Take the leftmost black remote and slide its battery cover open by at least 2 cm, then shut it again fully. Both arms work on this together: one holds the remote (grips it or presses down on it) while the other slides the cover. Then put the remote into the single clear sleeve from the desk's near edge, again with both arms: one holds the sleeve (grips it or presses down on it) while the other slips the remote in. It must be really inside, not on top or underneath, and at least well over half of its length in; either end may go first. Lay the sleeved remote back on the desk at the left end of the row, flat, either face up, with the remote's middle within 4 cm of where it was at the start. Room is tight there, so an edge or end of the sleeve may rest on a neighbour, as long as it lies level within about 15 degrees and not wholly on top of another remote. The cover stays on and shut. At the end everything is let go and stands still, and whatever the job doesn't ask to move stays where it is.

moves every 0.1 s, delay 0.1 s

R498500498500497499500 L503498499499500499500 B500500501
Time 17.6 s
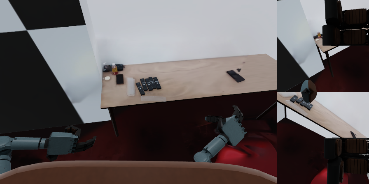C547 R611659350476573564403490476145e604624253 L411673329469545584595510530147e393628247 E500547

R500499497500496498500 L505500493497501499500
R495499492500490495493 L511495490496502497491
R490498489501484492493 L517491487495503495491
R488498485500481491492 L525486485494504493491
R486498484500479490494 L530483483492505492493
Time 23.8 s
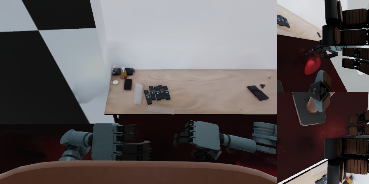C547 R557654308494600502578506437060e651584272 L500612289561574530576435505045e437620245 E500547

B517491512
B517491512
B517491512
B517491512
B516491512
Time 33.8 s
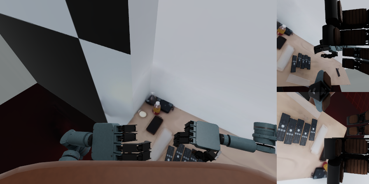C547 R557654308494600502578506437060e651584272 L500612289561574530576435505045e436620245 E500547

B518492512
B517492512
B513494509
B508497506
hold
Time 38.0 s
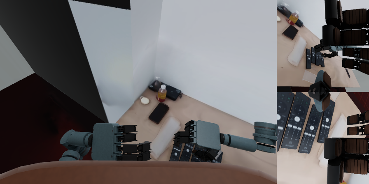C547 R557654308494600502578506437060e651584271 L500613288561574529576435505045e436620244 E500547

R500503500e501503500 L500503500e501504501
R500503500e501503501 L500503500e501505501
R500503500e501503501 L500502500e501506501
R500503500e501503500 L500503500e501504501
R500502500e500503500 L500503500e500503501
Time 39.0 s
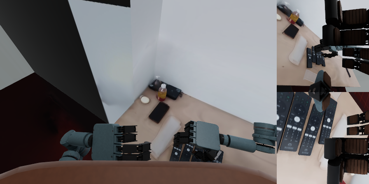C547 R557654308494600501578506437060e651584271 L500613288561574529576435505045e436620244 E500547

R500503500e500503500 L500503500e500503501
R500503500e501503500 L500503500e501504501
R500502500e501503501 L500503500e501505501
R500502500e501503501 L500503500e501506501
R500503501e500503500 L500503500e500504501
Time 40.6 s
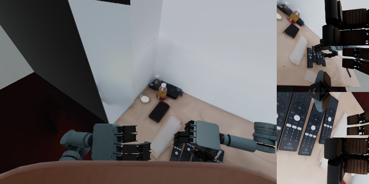C547 R557654308494600502578506437060e651585271 L500613288561574529576435505045e436620244 E500547

R488514503500501500494
R482520505500501501494
R480522504500501501500
R480522504e478515513
R485515502e483508512
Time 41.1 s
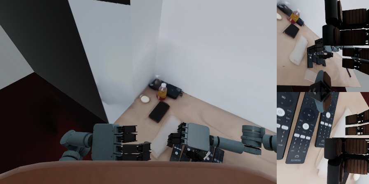C547 R549663310494600502576506436053e644591275 L500613288561574529576435505045e436620244 E500547

R491510502
R496504501
hold
hold
hold
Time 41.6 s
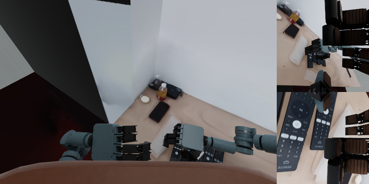C547 R546666312494600502576506436053e639594278 L500613288561574529576435505045e436620244 E500547

R500504499
R500508498
R498508499
R496507500500501500500
R493504502
R490501504
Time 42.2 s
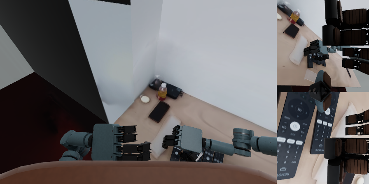C547 R545669311493600502576507435053e637596278 L500613288561574529576435505045e436620244 E500547

R489500505
R489501505
R490499504
R492496503
R500494503
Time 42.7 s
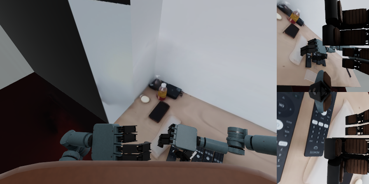C547 R540669313493600502576506435053e634597279 L500613288561574529576435505045e436620244 E500547

R506494503500502500500
R513497505500504500500
R517500505500504500500
R516502505500504500500
R513502504500503500500
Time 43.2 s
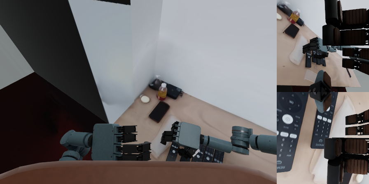C547 R544668315494600503573506432053e637595278 L500613288561574529576435505045e436620244 E500547

R507501502
R502500501
hold
hold
R504501500
R508502501500498500500
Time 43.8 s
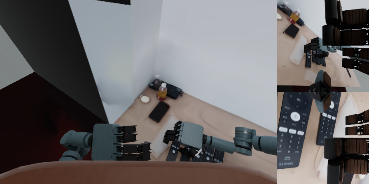C547 R547668316494600503571507430053e638595277 L500613288561574529576435505045e436620244 E500547

R507506501
R503509502
R498509502
R495508502
R494506502
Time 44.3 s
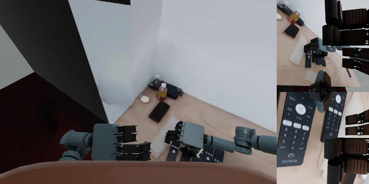C547 R549671317494600503572507431053e637596278 L500613288561574529576435505045e436620244 E500547

R494505502
R496503501
hold
hold
hold
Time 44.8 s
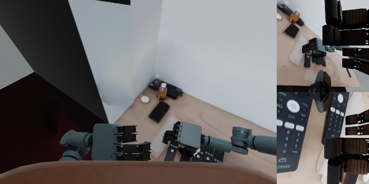C547 R547673318494600503572507431053e634598278 L500613288561574529576435505045e436620244 E500547

R500501501500500500492
R500502500500499500492
R500502500500499500460
R500500501500500500460
R500500500500500500468
R500500500500500500469
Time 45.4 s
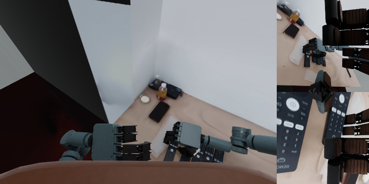C547 R547673318493600503573507432042e634598278 L500613288561574529576435505045e436620244 E500547

R500501500500500500469
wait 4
R500494500 L501499501
R500488500 L502499501
R499476499499501502490 L504497501
R498466499499503504490 L505496501
R495465498497506510490 L507494502e498501503
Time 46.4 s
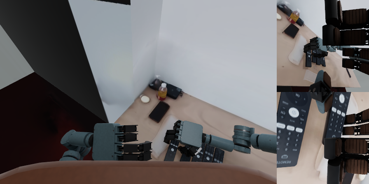C547 R547666317492600502572507431042e638596277 L501612288561574529576435506045e437619245 E500547

R492466495495509515490 L509492503e497501503
R489468493494511519490 L511491503
R487470491492512522490 L513489503
R487471491492513522490 L513488504
R486470490492513522490 L513488504
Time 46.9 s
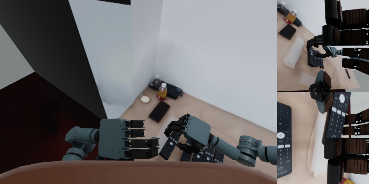C547 R542648315461592498553520417042e642599268 L507608290561574529576435506045e438618246 E500547

R486470490492512522490 L511490503501500499495e498500506
R486470490492512522490 L510491503e495502506
R486473491492511520490 L507494502
R487475492493510519490 L506495502
R491482494495507514490 L504497501
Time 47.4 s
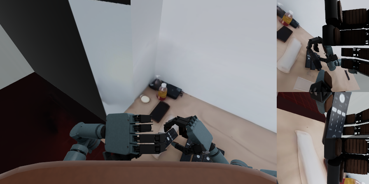C547 R534632311428569500523523406042e637610257 L512603292561573530576435505040e438618248 E500547

R494490496497504508490 L503498500
R497495498499502503490 Le493503503
R499499499 Le493503503
hold
hold
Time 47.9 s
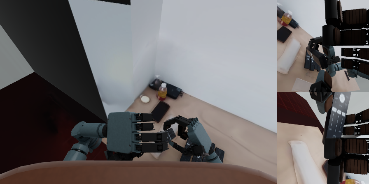C547 R532627310421562501516522404042e633614254 L513602292561573530576435505040e437618249 E500547

hold
L502504504
L503508508501501500500
L508514513
L514518517
L516519516500500500494
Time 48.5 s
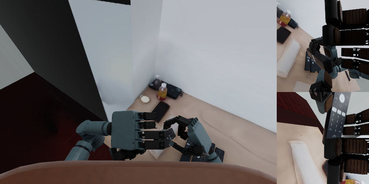C547 R532627310421561501516522404042e633614254 L516607296562573530575434504040e437617254 E500547

L516518515500500500494e497494522
L512513511e496495518
L507509507
L503504504500500500485
L501501501500500500485
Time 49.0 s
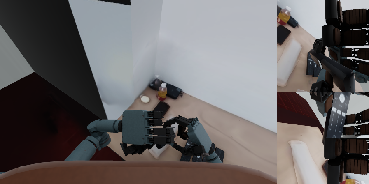C547 R532627310421561501516522404042e633614254 L522614302561573530576435504029e437614262 E500547

hold
hold
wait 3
L498498498
L496496496
L494493494
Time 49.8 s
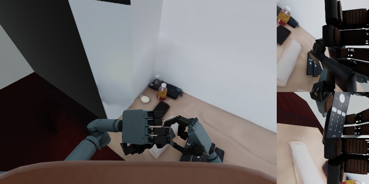C547 R532627309420561501516522404042e633614254 L522613302561573531576435504021e437614262 E500547

L493492493
L493492493
L493492493
L494493494
L495494495e492505495
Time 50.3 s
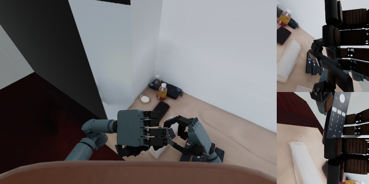C547 R532627309420560501516522404042e633614254 L518609299561573531576435504021e436616257 E500547

L497497497e493504498
L499500498
hold
hold
L502503502
L504506505
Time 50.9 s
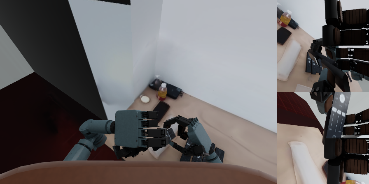C547 R532627309421561501516522404042e633614254 L517608298561573531576435504020e434617257 E500547

L506508506
L507509507
L508509508
L508509508
L506507506
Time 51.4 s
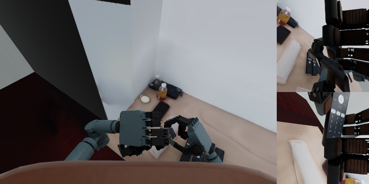C547 R532628310421562502515522404040e633614254 L521612300562573530575434504021e435615260 E500547

L505506505
L503503503
hold
hold
hold
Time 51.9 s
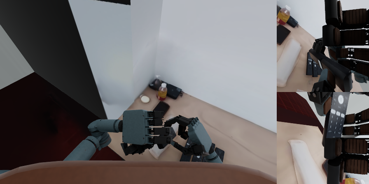C547 R532627310421562502515522404039e633614254 L522614302562573530575434504020e436614263 E500547

L501502501
L502504503
L502502502
hold
hold
hold
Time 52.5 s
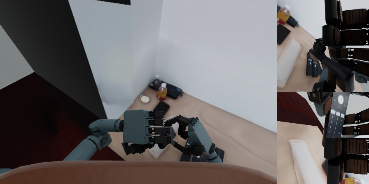C547 R533627310421562502515522404039e633614254 L523615303562573530575435504020e436613264 E500547

L500501500500500500521
L500501500500500500521
L500500500499500500509
hold
hold
hold
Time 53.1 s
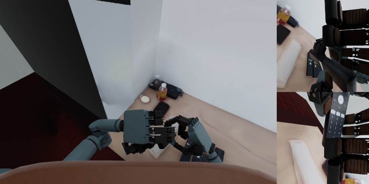C547 R532627310421562502515522404039e633614254 L523615303562573530576435504037e436614264 E500547

R502503502 L497497497
R504505504 L495495495
R505507506 L490487488
R505508507 L485480482
R507508503499502499490 L483480481
R509507498499503497490 L482481481500500501500
